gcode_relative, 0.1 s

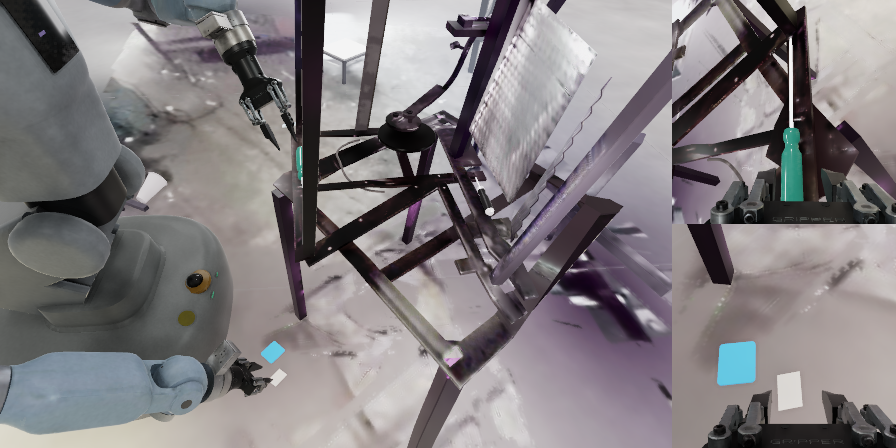R 298 -195 101, 38 33 -87, 66 -75 0, 44. L 398 88 617, 41 -50 -76, -88 -1 -47, 40. Camera 461 -521 1026, 5 67 -74, 100 -7 0

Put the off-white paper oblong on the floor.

T1 G91 G1 X0.0 Y-1.0 Z-0.6 A0.0 B0.0 C0.0 S43.9
T2 G91 G1 X0.0 Y0.0 Z0.0 A0.0 B0.0 C0.0 S40.4
